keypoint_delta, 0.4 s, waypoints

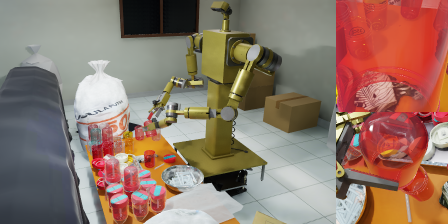R -101 695 1790, -39 52 -76, -61 47 64, 81. L -117 753 1748, -39 48 79, 90 0 45, 69. Camera 997, 0 34 94, 100 0 0

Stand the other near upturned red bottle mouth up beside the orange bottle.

R493492501514512501510516508 L501501501472459511528539489
